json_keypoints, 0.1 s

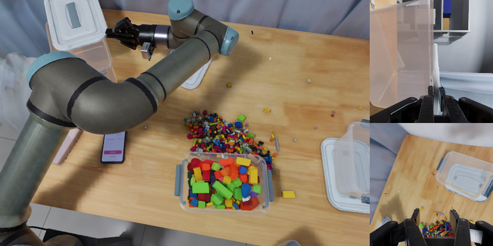R 375 -401 414, 50 2 -87, -79 -40 -46, 52. L 734 378 173, -2 100 -5, -1 5 100, 12. Camera 151 3 804, 41 8 -91, 17 -98 0
{"right": {"points": [315.1, -403.4, 518.4, 403.6, -386.6, 431.2, 346.4, -415.5, 397.7]}, "left": {"points": [736.3, 258.7, 178.6, 733.8, 379.3, 188.3, 734.1, 377.7, 156.7]}}

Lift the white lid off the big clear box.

{"right": {"points": [315.2, -403.3, 518.5, 403.7, -386.5, 431.4, 346.6, -415.3, 397.8]}, "left": {"points": [736.3, 258.8, 178.2, 733.8, 379.2, 183.4, 734.0, 378.1, 160.9]}}
